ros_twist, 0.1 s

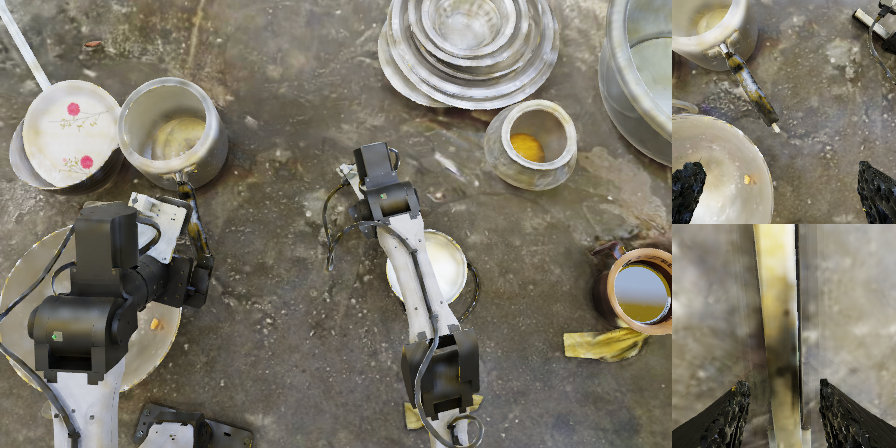R 477 11 27, 23 1 -97, 73 -66 17, 44. L 270 271 302, 47 -2 -88, -2 -100 2, 94. Camera 186 22 1095, 22 6 -97, 26 -97 0

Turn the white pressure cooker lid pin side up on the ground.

right_twist: {linear: {x: -0.001, y: 0.000, z: 0.004}, angular: {x: 0.00, y: 0.00, z: 0.00}}
right_gripper: {position: 0.043}
left_twist: {linear: {x: 0.000, y: 0.000, z: 0.000}, angular: {x: 0.00, y: 0.00, z: 0.00}}
left_gripper: {position: 0.094}
